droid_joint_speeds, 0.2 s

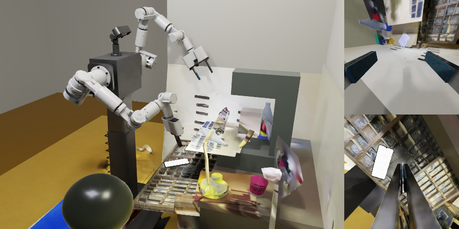R joints -40 96 31 -80 30 95 12, 421 -42 -58, 29 14 -95, 76 -64 14, 1. L joints 107 -98 77 105 10 23 68, 460 380 288, 56 -3 -83, -83 2 -56, 94. Camera 939 -1617 742, -32 88 -34, 94 34 0

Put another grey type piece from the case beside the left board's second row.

[0.20, 0.22, 0.28, -0.26, -0.18, 0.37, 0.71, 1.00, 0.00, 0.00, 0.00, 0.00, 0.00, 0.00, 0.00, 0.00]
